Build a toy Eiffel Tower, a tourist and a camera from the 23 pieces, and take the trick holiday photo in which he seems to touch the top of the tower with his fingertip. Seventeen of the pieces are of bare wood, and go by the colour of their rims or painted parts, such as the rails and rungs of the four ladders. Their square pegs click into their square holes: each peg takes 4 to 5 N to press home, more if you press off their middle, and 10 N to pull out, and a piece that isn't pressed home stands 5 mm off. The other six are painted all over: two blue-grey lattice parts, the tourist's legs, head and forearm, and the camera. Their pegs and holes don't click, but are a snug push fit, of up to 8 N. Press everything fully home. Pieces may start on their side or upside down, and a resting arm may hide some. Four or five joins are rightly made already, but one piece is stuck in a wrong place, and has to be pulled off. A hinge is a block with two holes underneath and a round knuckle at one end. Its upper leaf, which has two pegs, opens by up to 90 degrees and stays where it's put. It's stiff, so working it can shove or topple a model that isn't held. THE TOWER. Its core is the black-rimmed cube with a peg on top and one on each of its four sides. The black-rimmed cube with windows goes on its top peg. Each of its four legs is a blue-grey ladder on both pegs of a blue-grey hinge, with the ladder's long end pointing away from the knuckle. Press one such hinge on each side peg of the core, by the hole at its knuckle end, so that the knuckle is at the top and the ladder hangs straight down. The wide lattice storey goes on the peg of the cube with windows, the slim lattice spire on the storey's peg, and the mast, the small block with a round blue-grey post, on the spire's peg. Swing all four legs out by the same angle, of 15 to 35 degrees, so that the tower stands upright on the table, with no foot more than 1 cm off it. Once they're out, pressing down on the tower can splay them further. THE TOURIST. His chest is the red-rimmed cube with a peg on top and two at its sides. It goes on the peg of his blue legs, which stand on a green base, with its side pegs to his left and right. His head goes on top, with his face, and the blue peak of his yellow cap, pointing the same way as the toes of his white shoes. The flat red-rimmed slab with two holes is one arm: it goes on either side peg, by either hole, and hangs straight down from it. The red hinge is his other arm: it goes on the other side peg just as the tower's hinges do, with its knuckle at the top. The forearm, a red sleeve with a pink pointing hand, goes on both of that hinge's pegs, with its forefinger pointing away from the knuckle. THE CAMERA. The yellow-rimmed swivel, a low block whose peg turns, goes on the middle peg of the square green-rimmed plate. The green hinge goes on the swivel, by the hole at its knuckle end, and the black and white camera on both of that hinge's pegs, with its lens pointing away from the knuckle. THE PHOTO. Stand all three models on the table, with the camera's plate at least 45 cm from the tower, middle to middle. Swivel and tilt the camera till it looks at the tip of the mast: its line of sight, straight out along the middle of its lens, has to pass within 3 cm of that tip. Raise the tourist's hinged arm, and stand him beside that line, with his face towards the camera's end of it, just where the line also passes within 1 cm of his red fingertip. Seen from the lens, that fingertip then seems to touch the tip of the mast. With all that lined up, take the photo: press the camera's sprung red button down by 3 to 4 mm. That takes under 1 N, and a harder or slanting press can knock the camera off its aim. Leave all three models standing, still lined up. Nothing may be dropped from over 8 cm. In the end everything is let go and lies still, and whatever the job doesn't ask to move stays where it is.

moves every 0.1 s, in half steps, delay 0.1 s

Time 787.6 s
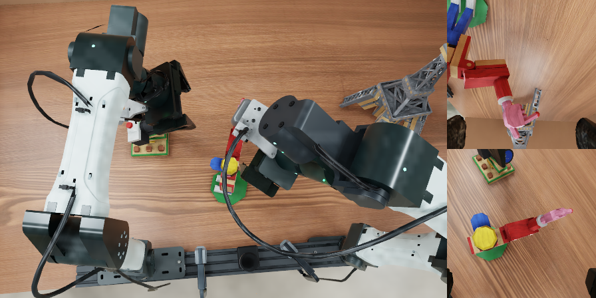C572 R512641295455579543555486583094 L482660320551586507486500599069

R477466513490518524500
R477466513492518523500
R482472513494514519500
R485476513494512516500
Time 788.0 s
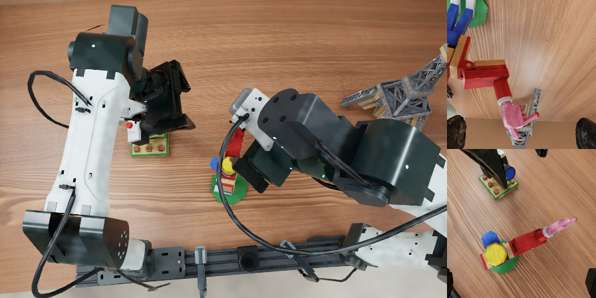C572 R508637296451576543561495579094 L482660320551586508486499599069

R485474510494510516500
R485474513496510515500
R490482507498508511500
R497490502497504507500
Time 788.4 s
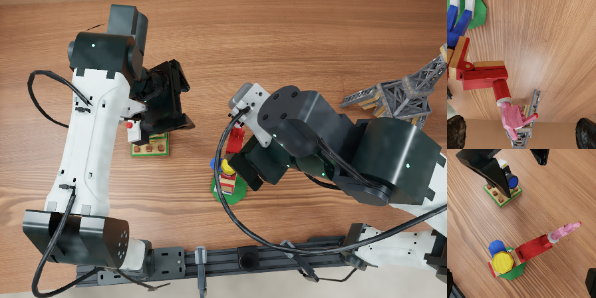C572 R507636296448574543564500577094 L481660321550586508486499599069

R500492500
R501492502
R502492503
R502492503
R502492503
R502492503
R502492503
R502492503
R502492503
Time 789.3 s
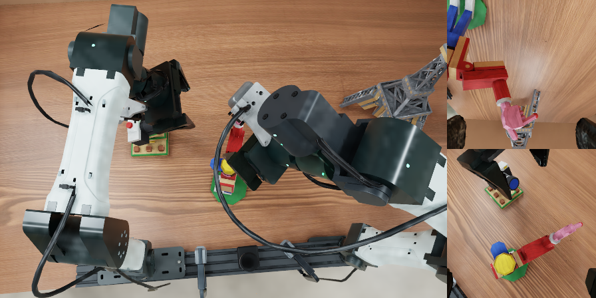C572 R507636296448574542564501577094 L481660321550586508486499599069

R501492502
R501492502
R501492502
R501492502
R501492502
R501492502 L488506501
R501492502 L475512503502500503500
R501494502 L453524503502502506500
R501496502 L436536503501504509500
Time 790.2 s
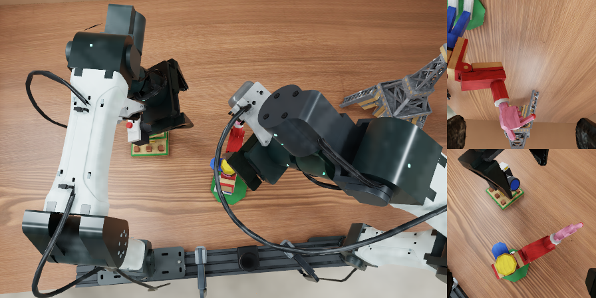C572 R507635296447574542564502577094 L479660322550586510484498599069

L422550500498506511483
L418556498497508509483
L429552496497510509492
L431550495497510509482
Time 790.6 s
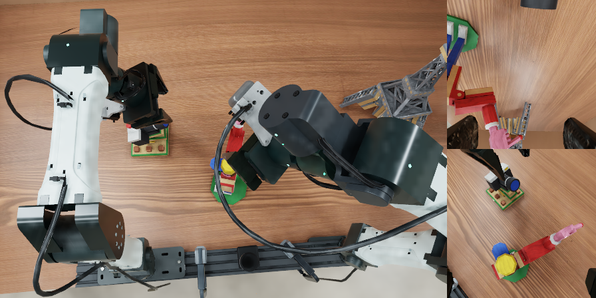C572 R507635296447574542564502577094 L466666324546588510483497599053

L428550494496512508482
L428552494496510508492
L425554491495512506482
L424552489496512505482
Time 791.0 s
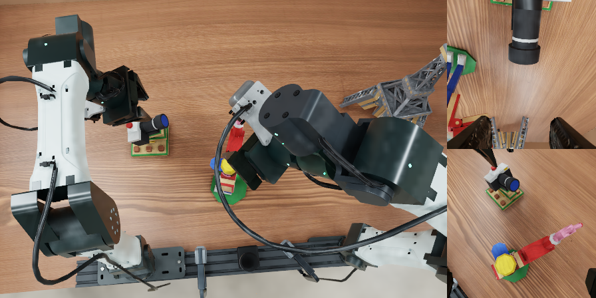C572 R507635296448574543564502577094 L455671325543590509485497599026

L427550490496512505492
L432550489495512503482
L439548489495514503482
L446544489497512502500
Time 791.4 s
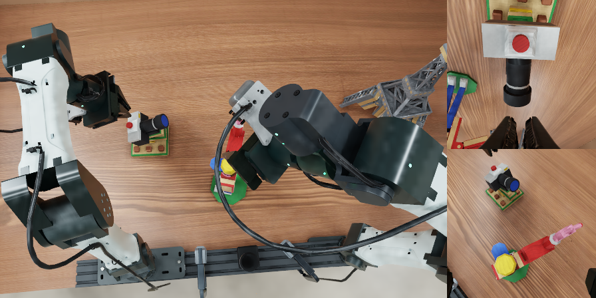C572 R507635296447574543564502577094 L443678325542591507486499599000

L459532490498512504500
L482532491499510503500
L497534492498508501500
L505536489496506498500
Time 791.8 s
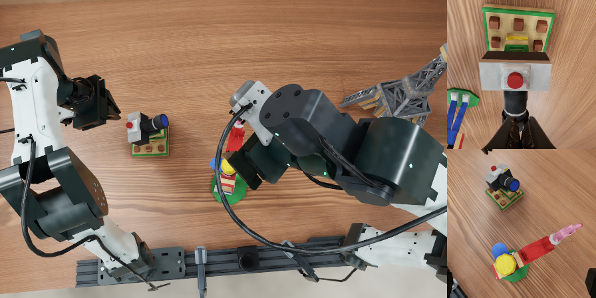C572 R507635296447574543564502577094 L439682326541591507489497599000

L509534484493506497500
L510532486494506499500
L510528486494504499500
L510526486494504499500
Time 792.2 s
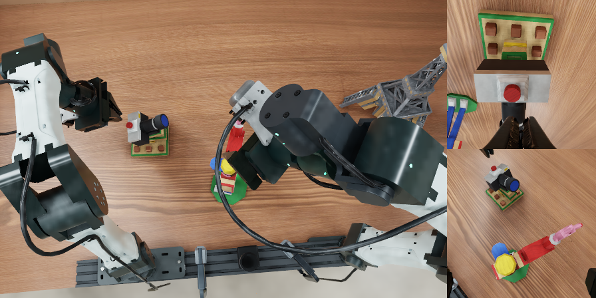C572 R507635296447574543564502577094 L439685326541591507490497599000

L511528485494504499500
L513528484494504499500
L510522483493504497500
L509516484493502497500
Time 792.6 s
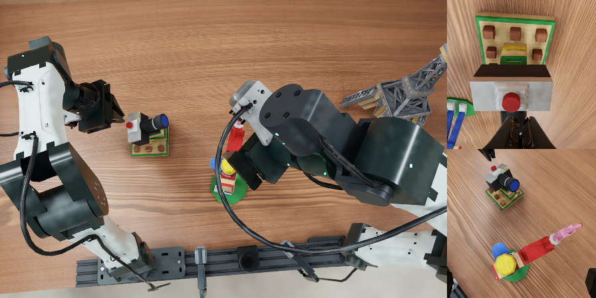C572 R507635296447574543564502577094 L439687326541591506491498600000

L507512485
L507512485
L507512485
L507512485
L507512485
L506510488
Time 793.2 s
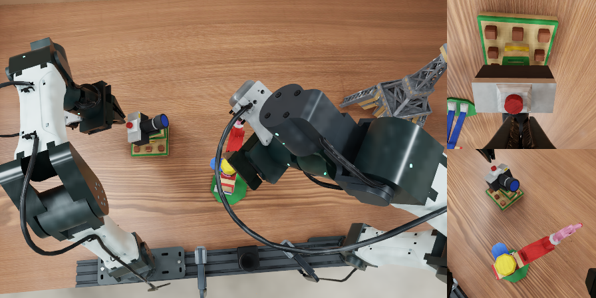C572 R507635296447574543564502577094 L440688325541591505490499600000

L504506492
L502504496
hold
hold
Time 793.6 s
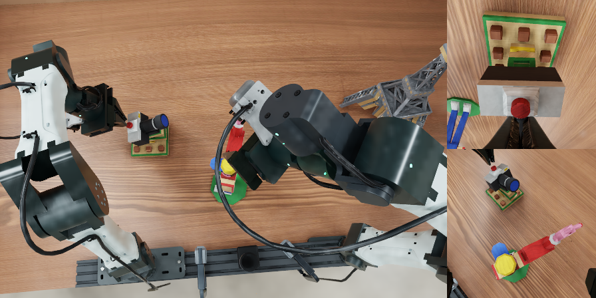C572 R507635296447574543564502577094 L440689324542591504491500600000

hold
L502504499
L503508501
L506512501
L504514502
L506514501
L506512501501500502500
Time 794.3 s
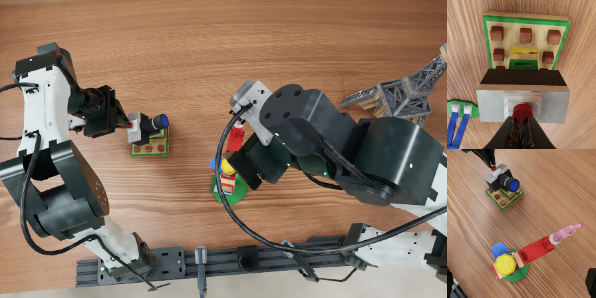C572 R507635296447574543564502577094 L441691324542591503492500600000

L503508501
hold
hold
hold
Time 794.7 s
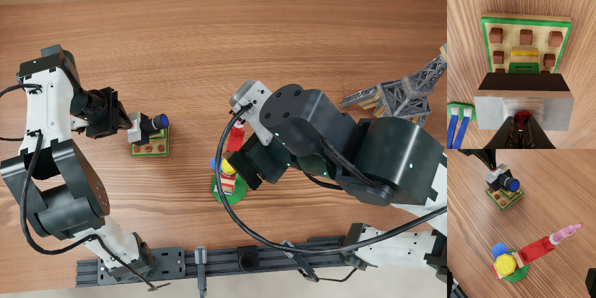C572 R507635296447574543564502577094 L442692324542591503492500600000

hold
R512500492 L500494500
R525500483 L500492500504500502500
R546502468 L497486499507500503500
R561512458 L494480499508500504500
R559520462498500494500 L494474502511500505500
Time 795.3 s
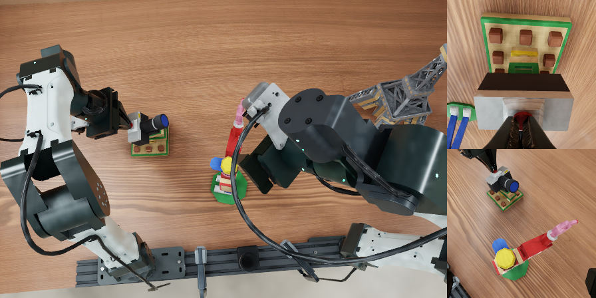C572 R515631292445571544565503576094 L442692324541591504492499600000

R547524465497498492500 L492468503513500505500
R522528480498500490500 L482454503511500505500
R506530491498500490500 L475444503508500502500
R499530498496500488500 L468428503511504505500
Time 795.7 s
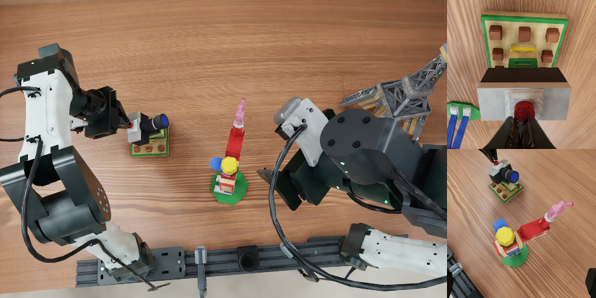C572 R519631288444570543564504577094 L441687323541591504491499600000

R498530501496500488500 L462418509515508507500
R498528501498500490500 L488434496515524514514
R498526501498500490500 L513452486518538519508
R498526501498500490500 L521460478519544524510
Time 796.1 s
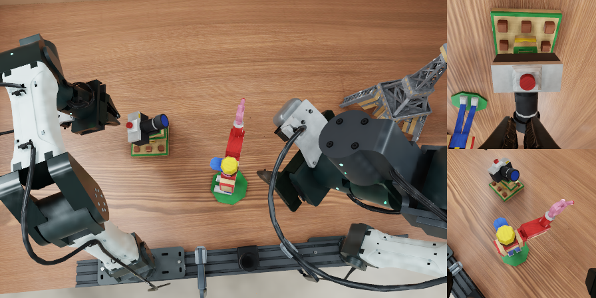C572 R519631288444571543564504577094 L439681322538593504498496600010

R498526501498500490500 L525458476523546526500
R498526501498500490500 L519462472521546527510
R498526501498500490500 L517468471520546525507
R498522501499500491500 L515468473520546525510
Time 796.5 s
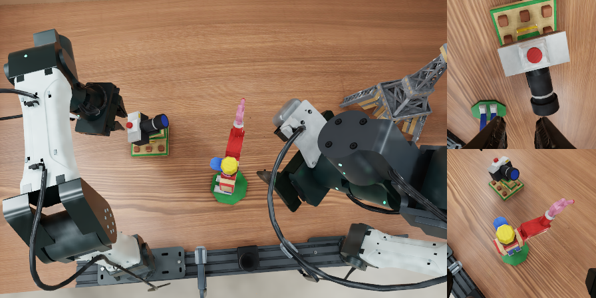C572 R520633288445572543564504577094 L445675318528596506522488597020

R497516502500500493500 L516468474521546527507
R498510501 L517466476521546527510
R498506501 L516466477523546526508
R498506501 L515468475523546526511
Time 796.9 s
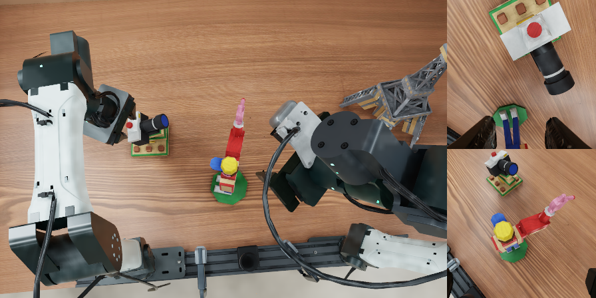C572 R519634288446573543564503577094 L449671314519598510544483588033

R498506501 L516468474523546526507
R500506500 L517466476523546526510
R500506500 L517466476523544526507
R498506501 L517466476523544526510
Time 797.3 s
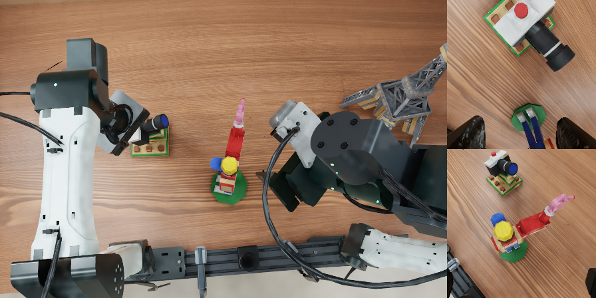C572 R519634288446573543564503577094 L454667310511598517565480574047

R498506501 L517466476524544525508
R498506501 L517466476524544525511
R500506500 L517468476524544525507
R500504500 L517468476524542525510
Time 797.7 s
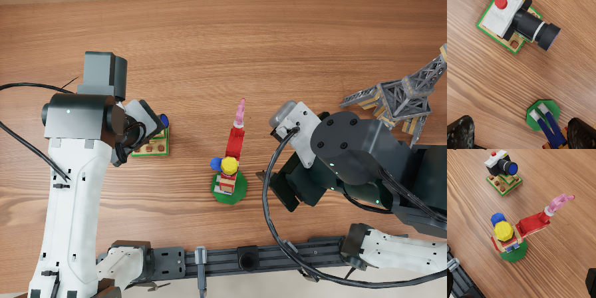C572 R519634288447573543564503576094 L459662305506596526582480554060

R500502500 L517466476526542523507
R497502499 L517464476526540523510
L517464476528540522508
L520466476528540522511
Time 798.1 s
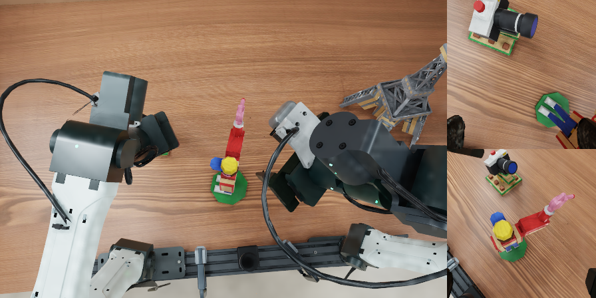C572 R519634288447573543564502577094 L464658301504593537593483533074

L520466476529540524507
L520464476529538524510
L517464476530536523507
L516464477531534520510
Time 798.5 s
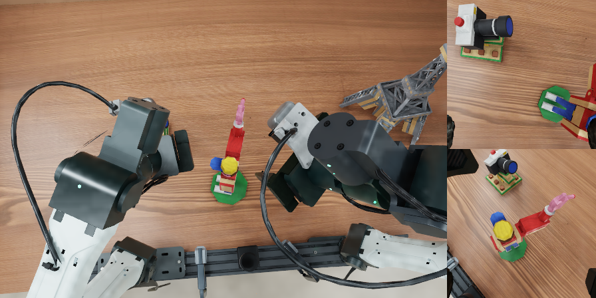C572 R519635288447573543564502577094 L470653296506587549599488508087

L512466482529528517507
L506472488523522516500
L504476492519516514500
L503478493518512512500
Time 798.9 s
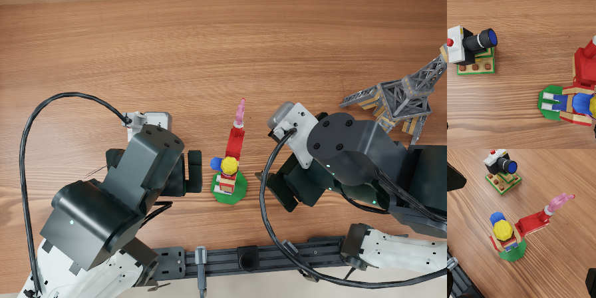C572 R519635288447573543564502577094 L474649292510580559599494491094

L501480494516510509500
L499480496516508506500
L496484498513504505500
L499484498512504504500
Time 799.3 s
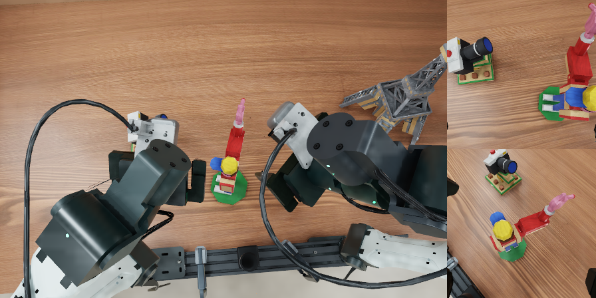C572 R519635288447573543564502577094 L475647290512578562599497485094

L502484499512506504500
L501484497512506504500
L497484499509502503500
L495488503507500503500
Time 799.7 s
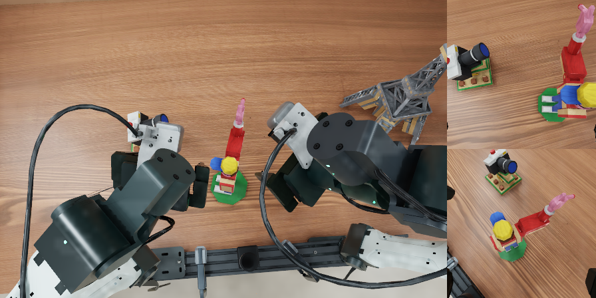C572 R519635288447573543564502577094 L476646289514576564598499480094

L493488505
L495490503
L495490503
L495490503
L495490503
L495490503
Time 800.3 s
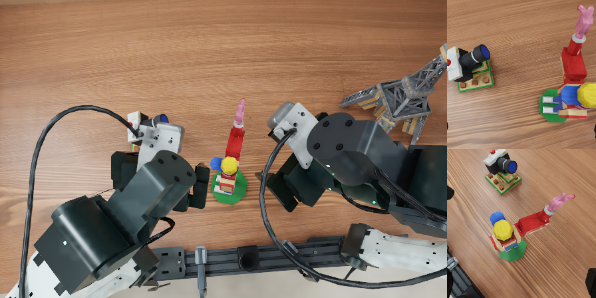C572 R519635288447573543564502577094 L476646289513575565598500481094

L495490503
L497490502
L497490502
L497490502
L497490502
L497490502
L497490502
L497490502
L498490501
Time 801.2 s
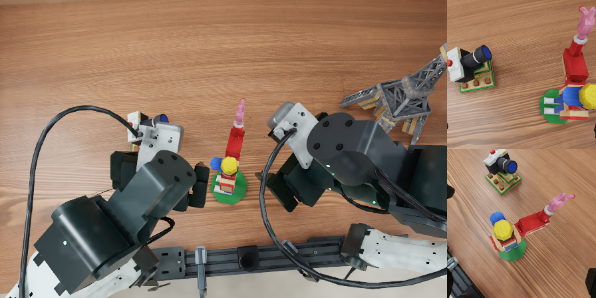C572 R519635288447573543564502577094 L476646290512575565598500481094

L498492501
L498492501
L498492501
L498492501
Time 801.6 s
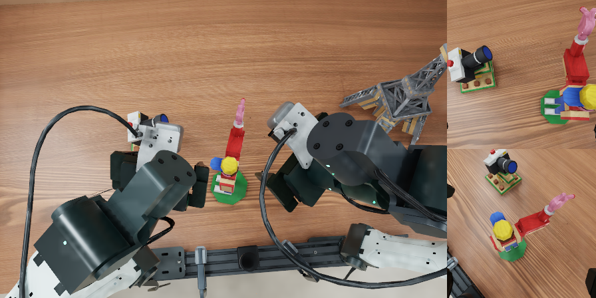C572 R519635288447573543564502577094 L476646290512575565598500481094

L500492500
L500492500
L500492500
L498492501
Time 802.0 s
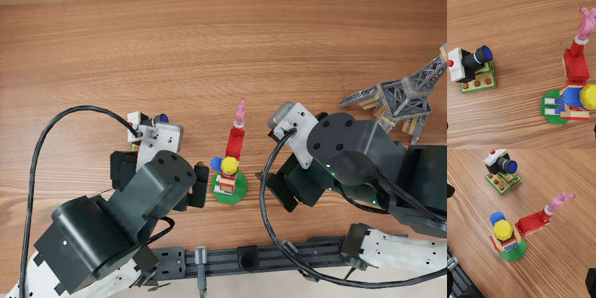C572 R519635288447573543564502577094 L476646290512575565598500481094

L498492501
L500492500
L500492500
L500492500
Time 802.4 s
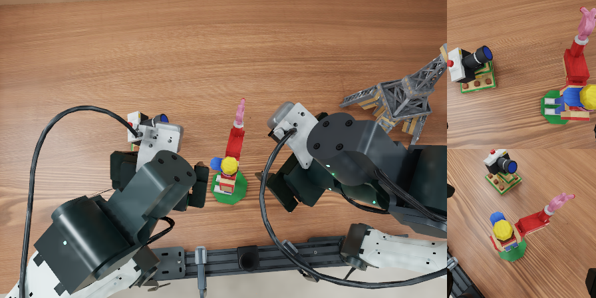C572 R519635288447573543564502577094 L476646290512575565598500481094

L500492500
done
